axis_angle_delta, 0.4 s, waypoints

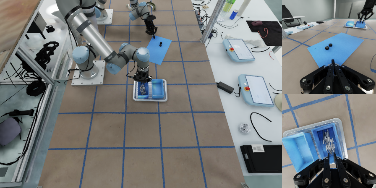R 438 -503 56, 0 0 -100, -96 27 0, 18. L 554 42 16, 36 -75 -56, -90 -43 0, 0. Camera 419 -1112 993, 0 48 -88, 100 -1 0

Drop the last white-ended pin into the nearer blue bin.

right position: 0.1 0.0 2.3; rotation: -0.60 -0.80 0.00 0.2; gripper: 1.8
left position: -0.1 0.1 -0.2; rotation: 0.40 0.83 0.38 0.4
